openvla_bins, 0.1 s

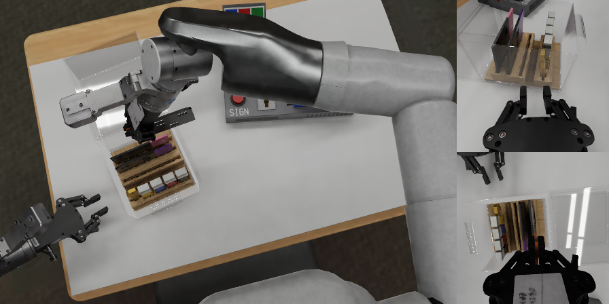R -169 -40 898, -41 34 85, -34 -92 20, 4. L -252 104 997, 77 -43 46, 57 80 -20, 22. Camera 1058, 0 -25 -97

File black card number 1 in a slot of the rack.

121 142 125 131 127 124 0 128 128 128 128 128 128 82
